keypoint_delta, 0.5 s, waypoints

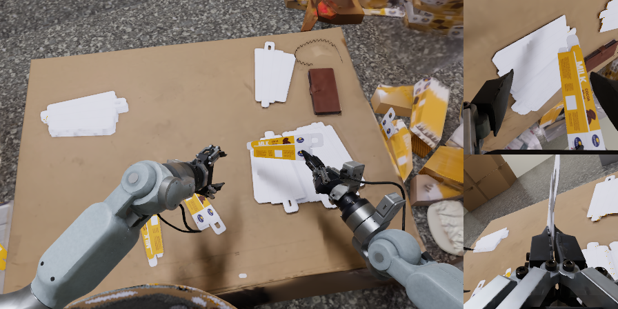R 175 832 427, -51 14 85, 77 51 38, 3. L -19 873 402, 45 76 47, 12 -57 81, 69. Camera 1051, 0 89 45, 100 0 0

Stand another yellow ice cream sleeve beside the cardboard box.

R574406566555614484555596475 L420509470496556448385522480
